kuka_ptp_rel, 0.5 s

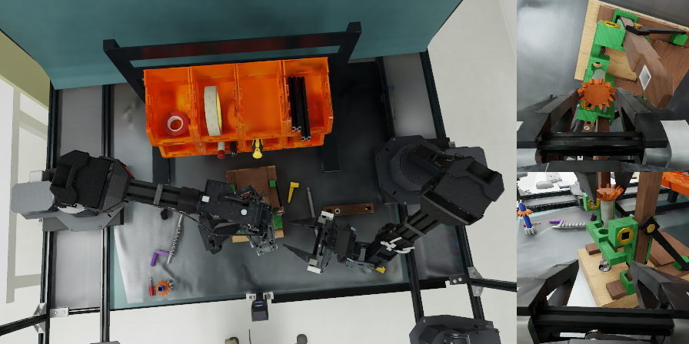R joints 52 21 43 -102 75 157, -160 -96 122, 35 93 -14, 93 -36 -3, 54. L joints -15 28 -25 0 86 147, -128 -8 177, -1 -1 -100, 96 29 -1, 39. Camera -198 -10 1043, 22 -1 -98, -8 -100 0

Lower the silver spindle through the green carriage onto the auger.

R: PTP_REL {A1 0.06, A2 0.26, A3 -0.20, A4 0.23, A5 0.28, A6 -0.12}
R: GRIP(56.1)
L: PTP_REL {A1 0.11, A2 -0.17, A3 0.25, A4 -0.04, A5 -0.26, A6 0.00}
L: GRIP(0.0)
